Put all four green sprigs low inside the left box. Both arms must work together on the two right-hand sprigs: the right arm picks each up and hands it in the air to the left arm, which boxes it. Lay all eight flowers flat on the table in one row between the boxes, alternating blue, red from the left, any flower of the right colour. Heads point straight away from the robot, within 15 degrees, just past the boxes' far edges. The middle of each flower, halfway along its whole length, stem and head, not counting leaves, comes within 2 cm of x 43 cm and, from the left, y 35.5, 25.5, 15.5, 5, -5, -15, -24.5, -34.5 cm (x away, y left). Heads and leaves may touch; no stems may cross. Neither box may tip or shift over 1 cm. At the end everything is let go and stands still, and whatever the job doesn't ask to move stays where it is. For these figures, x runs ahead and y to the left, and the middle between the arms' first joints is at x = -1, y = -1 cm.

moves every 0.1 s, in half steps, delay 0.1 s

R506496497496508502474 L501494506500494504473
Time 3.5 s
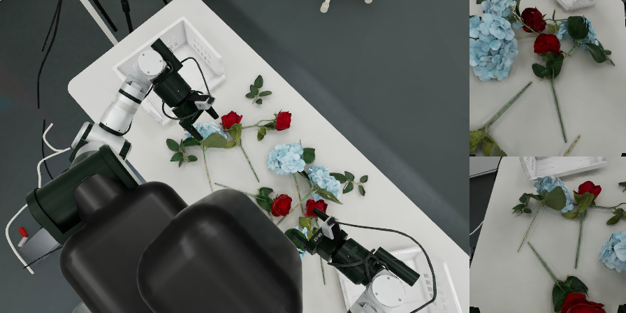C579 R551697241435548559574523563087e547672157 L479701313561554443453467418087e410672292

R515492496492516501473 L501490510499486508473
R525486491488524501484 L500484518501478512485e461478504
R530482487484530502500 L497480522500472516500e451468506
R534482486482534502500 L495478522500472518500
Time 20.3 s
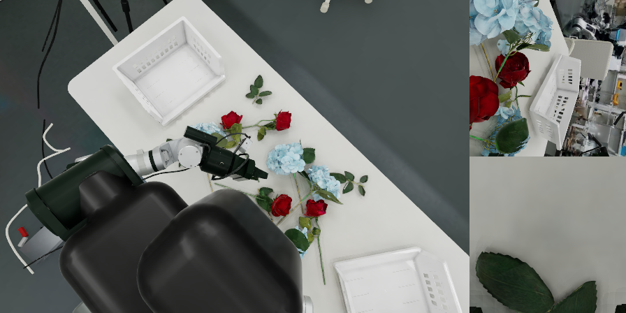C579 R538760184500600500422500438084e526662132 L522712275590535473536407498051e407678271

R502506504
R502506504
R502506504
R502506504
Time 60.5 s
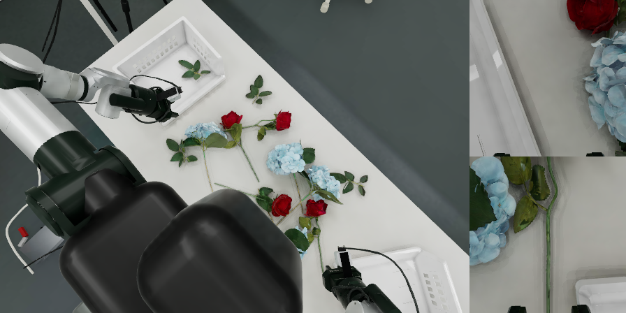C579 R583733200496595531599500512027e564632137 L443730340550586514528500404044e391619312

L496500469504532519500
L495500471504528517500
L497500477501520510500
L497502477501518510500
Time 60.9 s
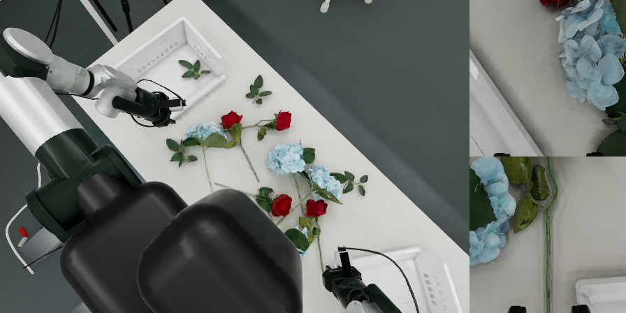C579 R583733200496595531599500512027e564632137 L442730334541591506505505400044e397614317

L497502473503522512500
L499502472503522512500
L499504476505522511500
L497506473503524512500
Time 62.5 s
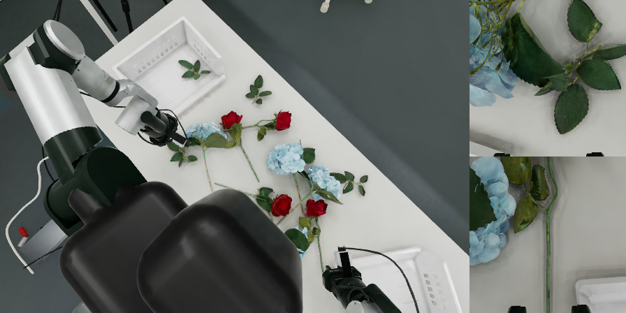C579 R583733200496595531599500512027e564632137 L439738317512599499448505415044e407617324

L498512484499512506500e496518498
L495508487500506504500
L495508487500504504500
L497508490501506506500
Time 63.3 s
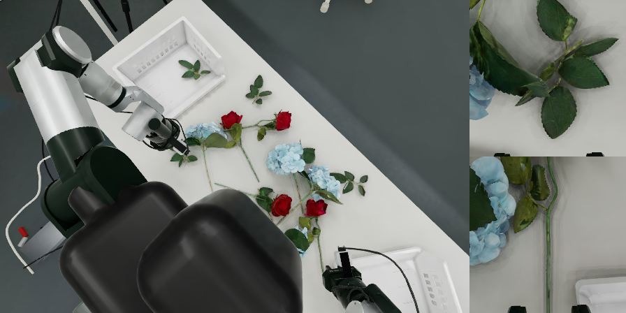C579 R583733200496595531599500512027e564632137 L439741314506600499439503421044e409621324

L497506490500506504500
L499506490500506504500
L499506490500506502500
L499504492500504502500
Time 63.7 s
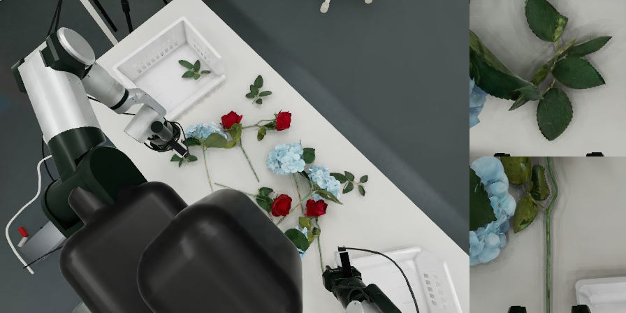C579 R583733200496595531599500512027e564632137 L439742313504600500435502424044e409623324

L497504492
L497504490500502504500
L497504490500504504500
L497506490500506502500e495510495
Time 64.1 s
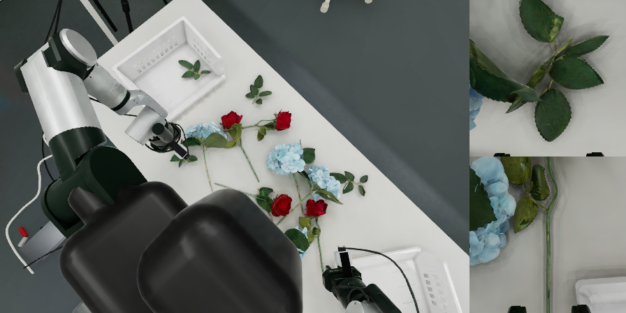C579 R583733200496595531599500512027e564632137 L439743312502600500434501425044e410624324

L497506492500506502500e495510495
L497506490500504504500
L497504492
L499504492498504502500
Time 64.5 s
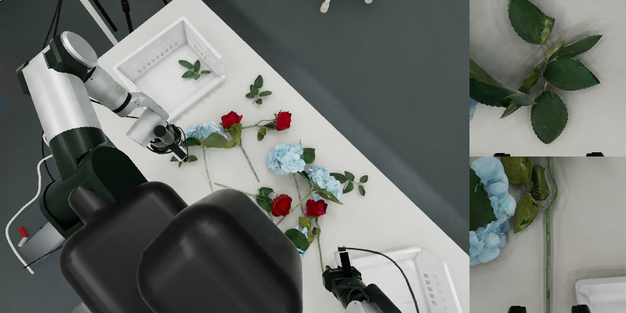C579 R583733200496595531599500512027e564632137 L439744311500600501431501428044e410625324

L499504494
L499502494
L498502496
L498502496
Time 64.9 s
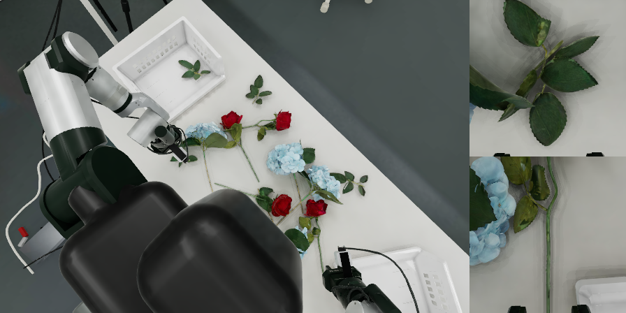C579 R583733200496595531599500512027e564632137 L439744311500600500429500429044e410626324

L498502496
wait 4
L498510502
L495522505
L491528507500498502500
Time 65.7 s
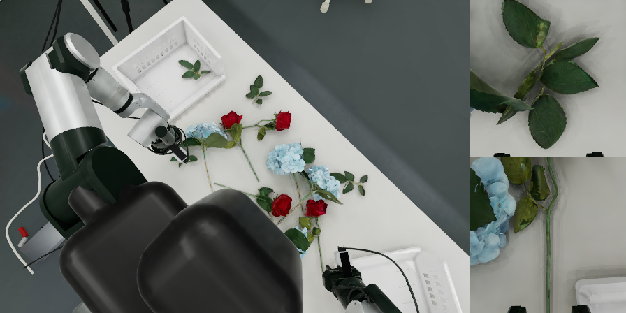C579 R583733200496595531599500512027e564632137 L439746311500600500430500429044e411628324

L491526507
L494526503
L494524503
L494522503
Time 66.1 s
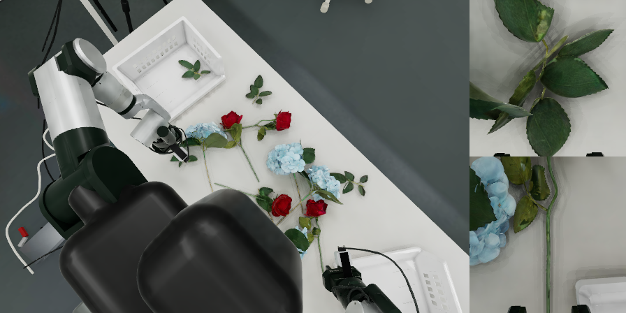C579 R583733200496595531599500512027e564632137 L438751312499600500430499428044e412631324

L494520503
L494520501
L496514500
L498512500
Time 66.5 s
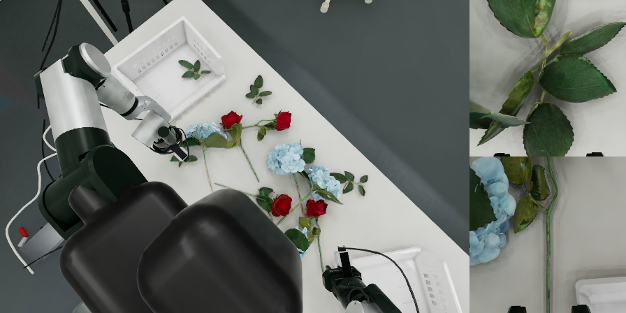C579 R583733200496595531599500512027e564632137 L437755313499600500430499428044e413634324

L498514500
L496514500
L496512498
L498510500
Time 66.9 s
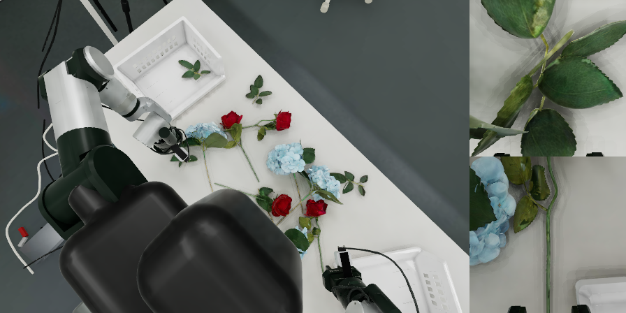C579 R583733200496595531599500512027e564632137 L437757313499600500430499428044e414636323

L498510500
L498510500
L498506498
L498506498
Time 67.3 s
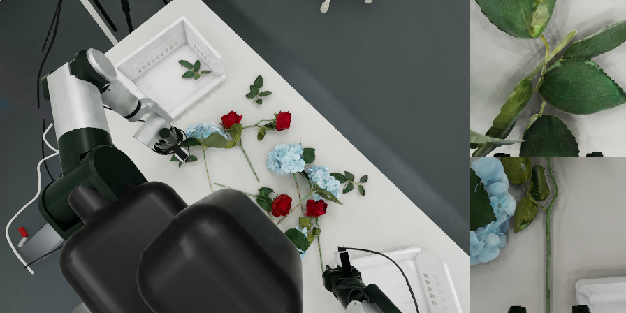C579 R583733200496595531599500512027e564632137 L437759313499600500430499428044e414638323

L496506498
L498506498
L498506500
L498508500
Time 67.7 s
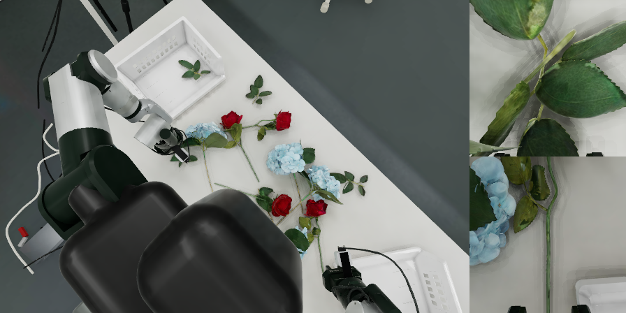C579 R583733200496595531599500512027e564632137 L437760313499600500430499428044e414639323

L498508498
L498506498
L498506500
L498506500
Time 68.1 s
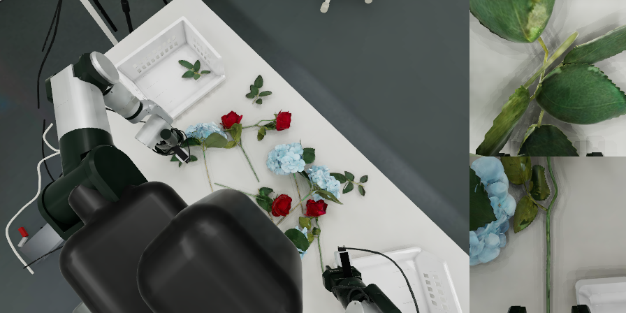C579 R583733200496595531599500512027e564632137 L437762313499600500430499428044e415640323

L498506498e493508493
L498506498e493508493
L498506500
L498504500
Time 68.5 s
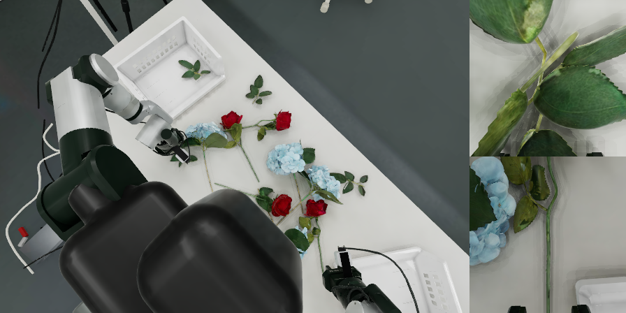C579 R583733200496595531599500512027e564632137 L436763313499600500430499428044e414641322

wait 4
L500502500
L500504500
hold
L502504500
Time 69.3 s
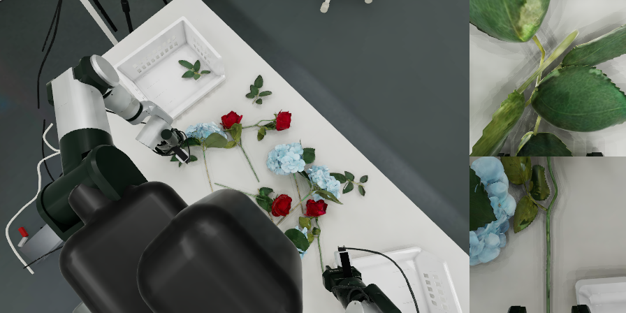C579 R583733200496595531599500512027e564632137 L436763313499600500430499428044e414642322

L502504500
L500504500
L500504500
L500504500
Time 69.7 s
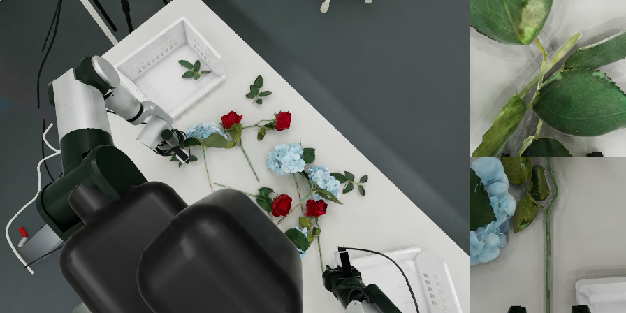C579 R583733200496595531599500512027e564632137 L436764313499600500430499428044e414642321

L500504500
L498504500
L498504500
L498504500
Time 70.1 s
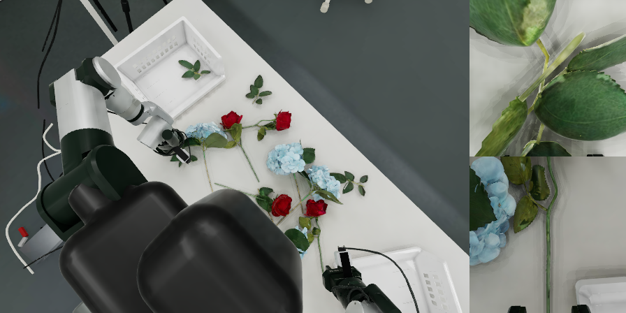C579 R583733200496595531599500512027e564632137 L437765313499600500430499428044e415643321

L500500500
hold
L500498500
L498496500
L498496500
L498496504
L498498504
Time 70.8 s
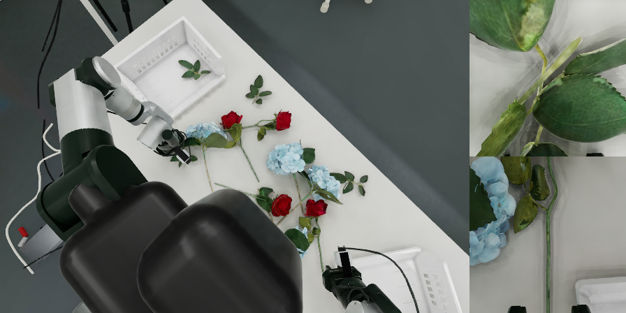C579 R583733200496595531599500512027e564632137 L437765313499600499430499428044e415643321

L498498504
L498498504500500500460
L498498502500500500460
L491492495500500500470
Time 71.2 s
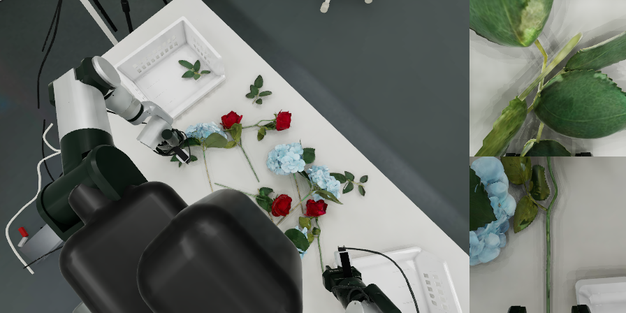C579 R583733200496595531599500512027e564632137 L436764313499600499430499428024e414642321

L484486486500500500477
L478484481500500500477
L480484482500500500477
L480486484
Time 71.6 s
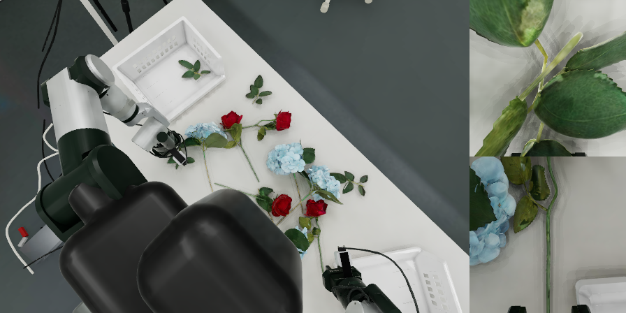C579 R583733200496595531599500512027e564632137 L434762311500600499430499429024e411640321

L482488486
L489468491
L496446498
L500446502
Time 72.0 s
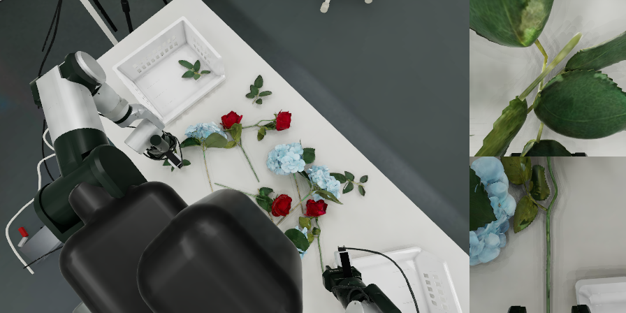C579 R583733200496595531599500512027e564632137 L431756308499600499430499429024e408636321

L502456504
L502476502
L502492502
hold
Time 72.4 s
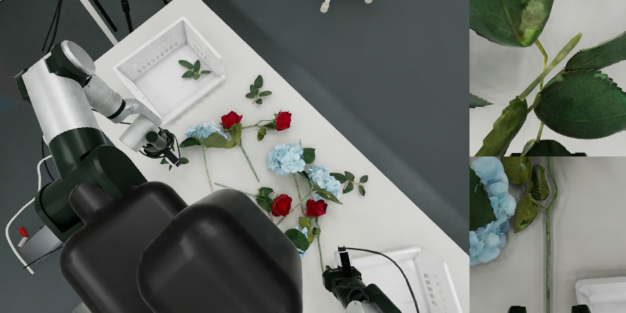C579 R583733200496595531599500512027e564632137 L431749308499600499430499429024e406628322

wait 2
L502478500500490500490
L502458500500482498490
L506450517500474498490
L508448531500466498490
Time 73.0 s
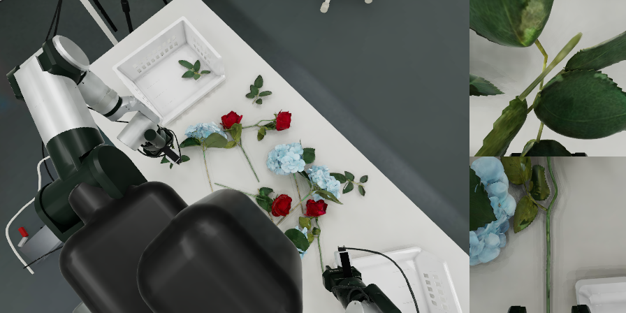C579 R583733200496595531599500512027e564632137 L431744309500600499437499422024e405625322

L516468536500474498490
L515488530500484498490
L513496530500488498490
L511496529500488498490
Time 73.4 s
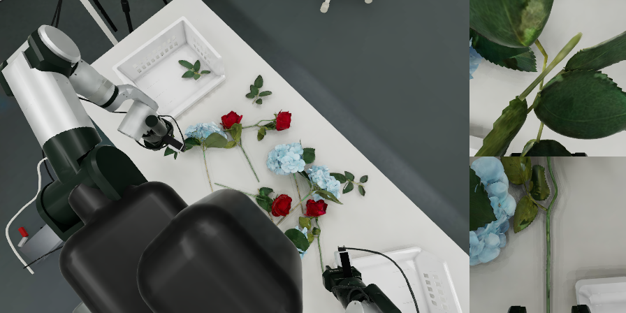C579 R583733200496595531599500512027e564632137 L433738315501600499451499413024e405619322

L510496531502486498490
L511498527502488498490
L511498527500488498490
L511500529500488498490
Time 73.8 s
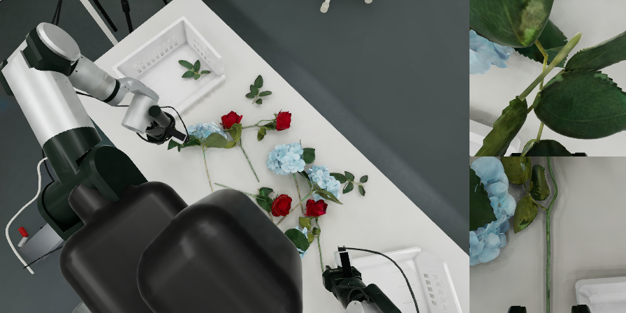C579 R583733200496595531599500512027e564632137 L435738320502600499459500409024e405618323

L511500529500488498490
L511500527500488498490
L513502528500488498490
L513502528500490500490
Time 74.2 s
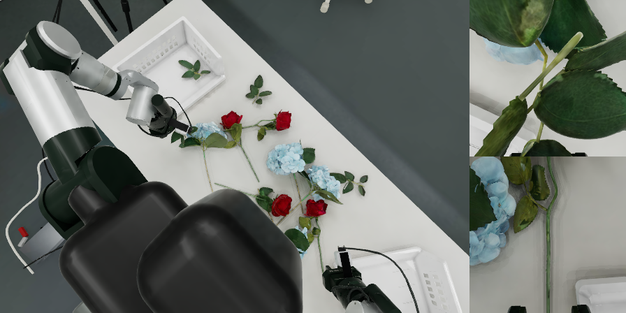C579 R583733200496595531599500512027e564632137 L437737326502600500467501405024e406618323

L512502521500492498490
L512502521500492498490
L509502525500490498490
L511500529500488498490
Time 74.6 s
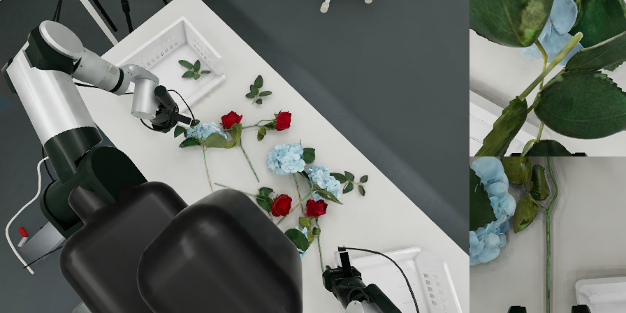C579 R583733200496595531599500512027e564632137 L438737331503600500474501403024e408618324

L509500529500488498490
L511502527500488498490
L511502527500488498490
L510502521500492500490
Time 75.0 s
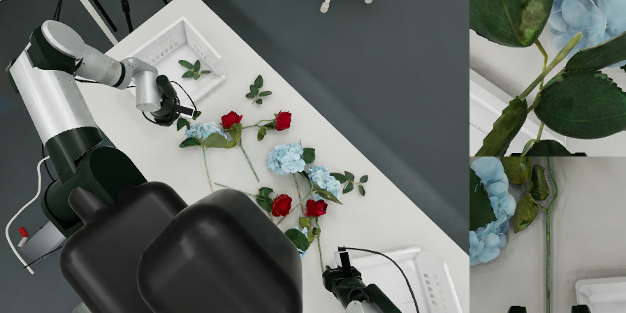C579 R583733200496595531599500512027e564632137 L439737337504600500483501402024e409619324

L505502523500492500490
L505502525498490498490
L502500530500488498490
L504500531500488498490e498512498
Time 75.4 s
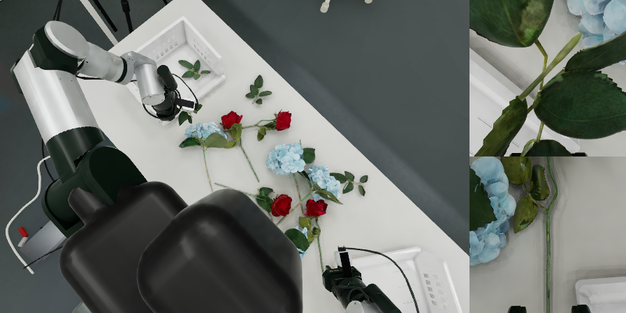C579 R583733200496595531599500512027e564632137 L440737343504600500491501400024e410620325

L505502529500488498490e498514498
L499504526500486500490
L498504518500492500490
L496502518500492500490
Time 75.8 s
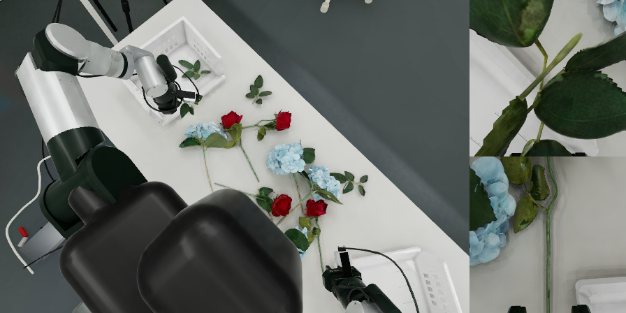C579 R583733200496595531599500512027e564632137 L441737348505600501498501400024e410622325

L493502521498488500490
L489504525498486500490
L489504527500486498490
L487504525500486498490
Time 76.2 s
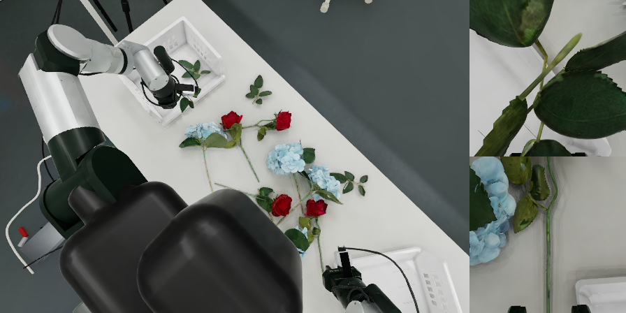C579 R583733200496595531599500512027e564632137 L439737353505600501506501400024e410623325

L489502523500488500490
L484502518500488500490
L480504516500488500490
L474504515500488500490
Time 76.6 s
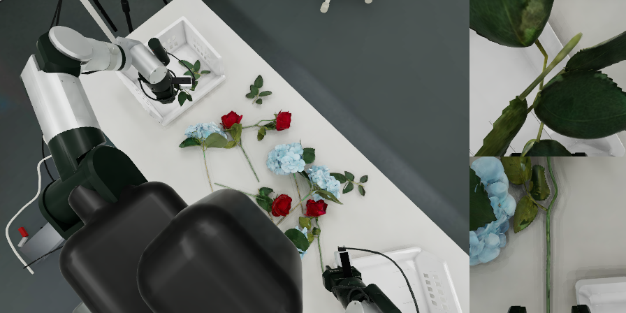C579 R583733200496595531599500512027e564632137 L436737358506600502516501401024e410624325

L476504515498486498490
L474504513498486500490
L474504513500488500490
L477510509500486500490
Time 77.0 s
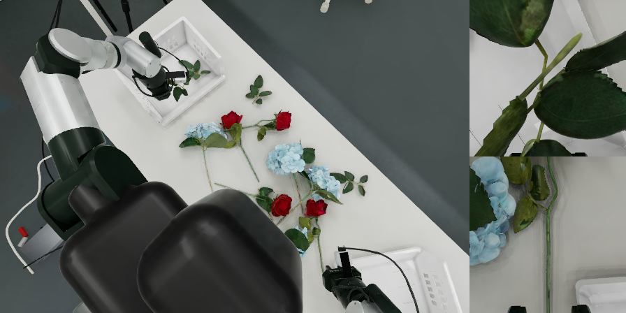C579 R583733200496595531599500512027e564632137 L431737362507600502525500403024e409625324

L475518509500484500490
L477520507500484498490
L477520507500484498490
L479518506500486500490
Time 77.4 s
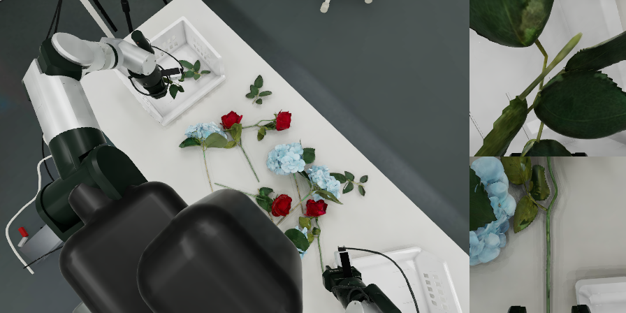C579 R583733200496595531599500512027e564632137 L426740364507600503536500407024e409628323

L490524503498488500490
L498530500498490500490
L500532496500492500490
L498532496500492500490
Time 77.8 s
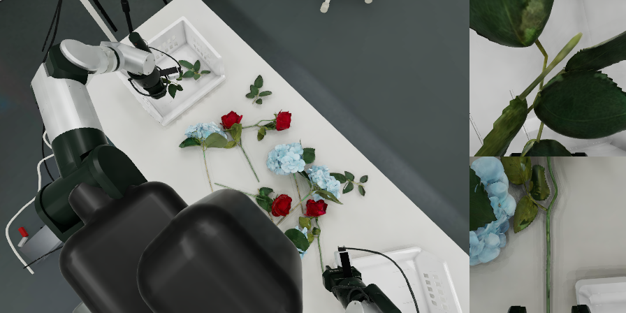C579 R583733200496595531599500512027e564632137 L426745365507600503543500410024e410633323

L496530498500492500490
L498530498
L498528498500496500490
L498526496
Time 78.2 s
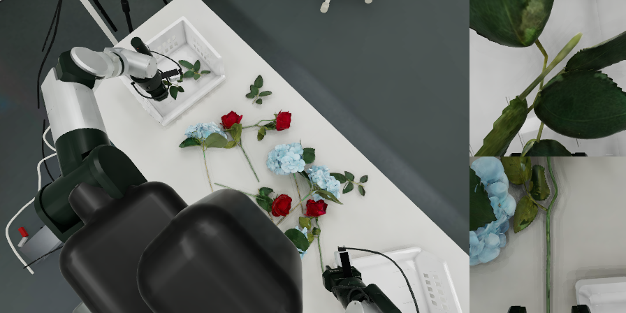C579 R583733200496595531599500512027e564632137 L425750365507600504546500411024e412638322

L498524496
L500516496
L498516496e501522490
L498518498e501526488
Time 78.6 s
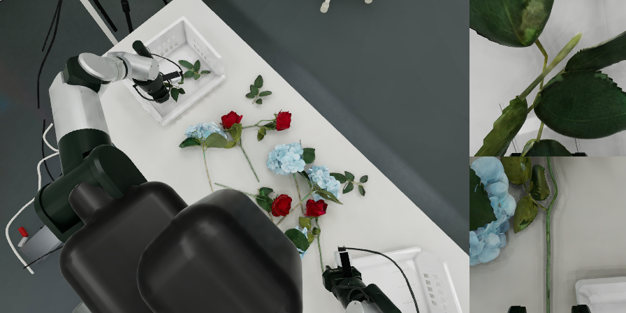C579 R583733200496595531599500512027e564632137 L426754365507600504546500411024e414643321

L498520496
L498516498
L498514498
L500514496
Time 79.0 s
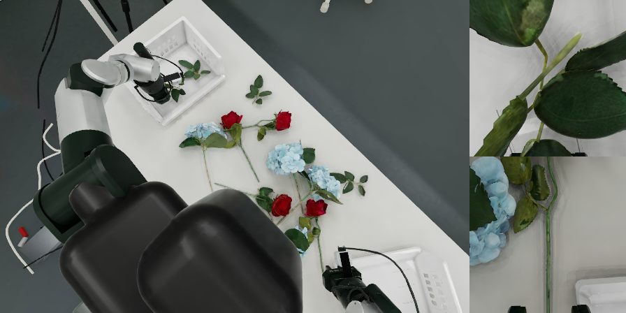C579 R583733200496595531599500512027e564632137 L425757365507600504547500412024e415647319

L500514496
L500510498
L500508498
L502508498
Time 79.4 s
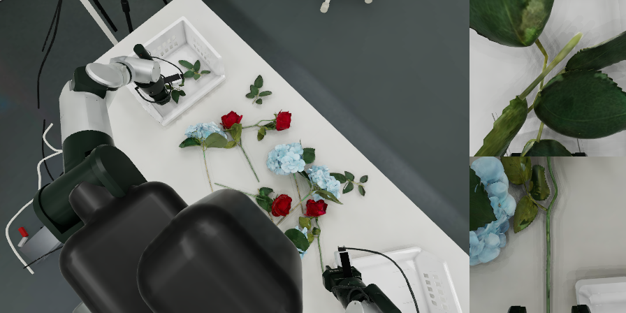C579 R583733200496595531599500512027e564632137 L425758365507600504547500412024e416649319

L502510498
L502510498
L502508498
L502508498
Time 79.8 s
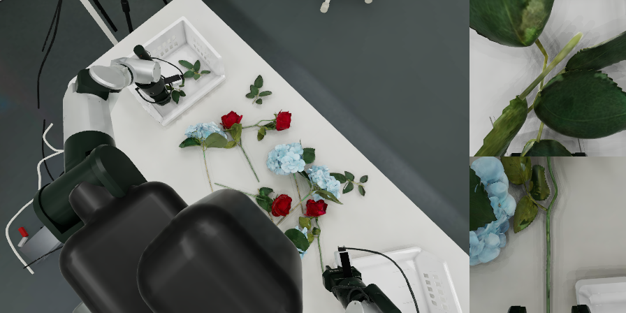C579 R583733200496595531599500512027e564632137 L425760365507600504547500412024e417651318

L502508498
L502508498
L504508498
L504508498
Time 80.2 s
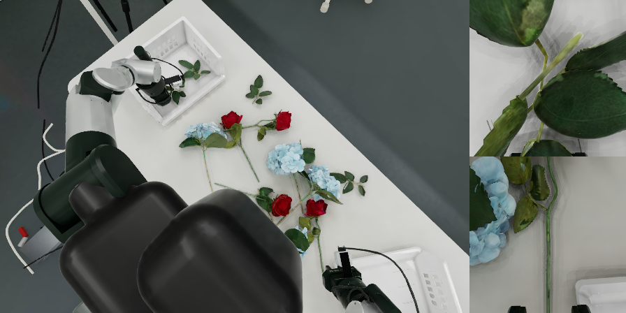C579 R583733200496595531599500512027e564632137 L425761365507600504547500412024e419653318

L502508498
L502508498
L502508498
L502506498
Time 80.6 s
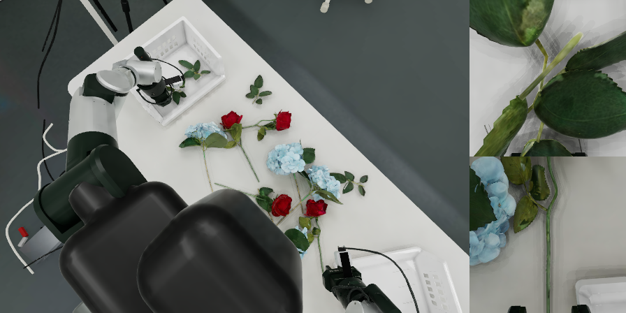C579 R583733200496595531599500512027e564632137 L425762365507600504547500412024e420654317

L502504498
hold
hold
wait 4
L500500500500498500521
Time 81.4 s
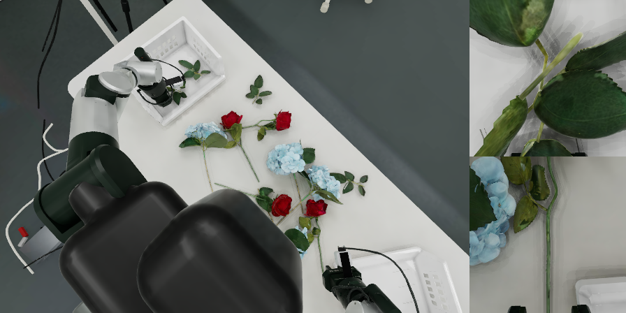C579 R583733200496595531599500512027e564632137 L425763365507600504547500412024e421655317

L500500500500498500521
L500500500500500500518
hold
hold
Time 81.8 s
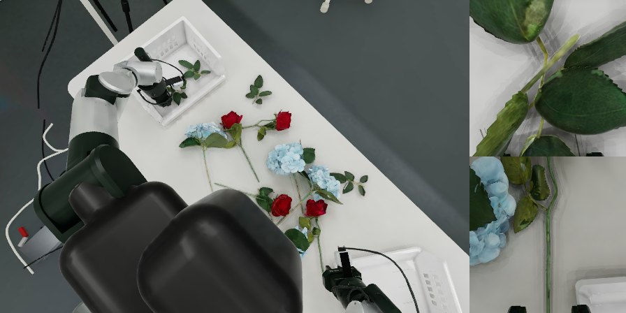C579 R583733200496595531599500512027e564632137 L425763365507600504547500412044e420654317

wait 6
L498476498
L496452498
L482432500500502500500
L484428496
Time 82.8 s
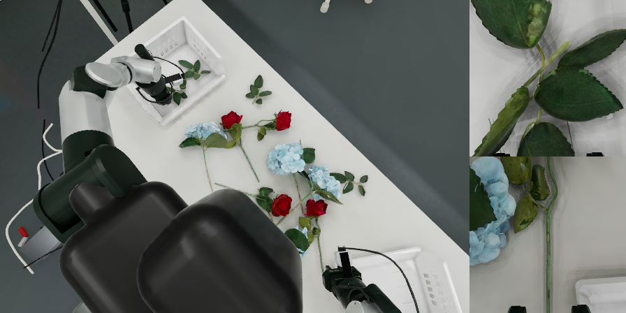C579 R583733200496595531599500512027e564632137 L426756364508600504548499412044e415646319

L491418491500508496500
L497412488501516494500
L504444482501512494482
L511480479500508496482
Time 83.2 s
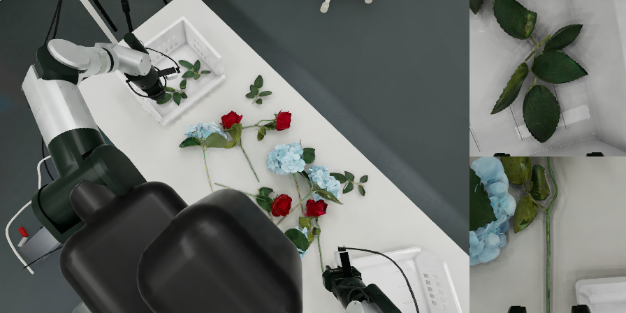C579 R583733200496595531599500512027e564632137 L426740363512599503542498409041e406629322

L513496471498506498490
L509494477500506498500
L511494477500506498500
L509494475500506498500
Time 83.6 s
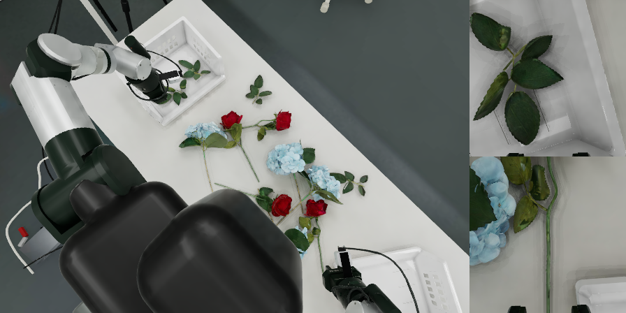C579 R583733200496595531599500512027e564632137 L430738357515599502537496407027e404625321

L511494475500506496500
L509494479500506498500
L507498479500506500500
L511498479500506498500
